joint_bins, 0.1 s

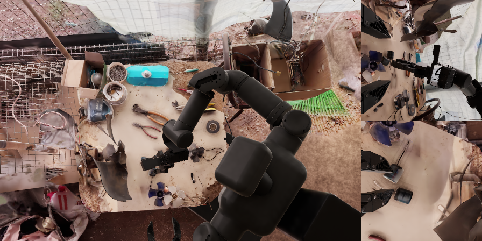R joints 103 -169 -75 -101 -115 30 -47, 329 168 66, 24 40 -88, 80 -60 -6, 35. L joints 146 76 63 -103 3 -70 35, 159 315 198, 72 -66 -22, -70 -68 -22, 86. Camera 216 101 1418, 10 -13 -99, -80 -60 0

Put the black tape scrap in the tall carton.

121 126 132 124 136 140 140 81 128 128 128 128 128 128 128 203
